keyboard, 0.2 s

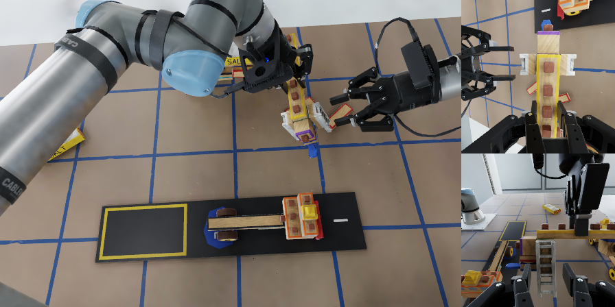R 194 552 330, -89 45 -5, -5 1 100, 48. L 106 538 390, 49 87 1, -87 49 -3, 32. Camera 807, -5 92 40, 100 6 0

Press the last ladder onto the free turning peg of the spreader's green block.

R> d2 r1 z6 L> x31
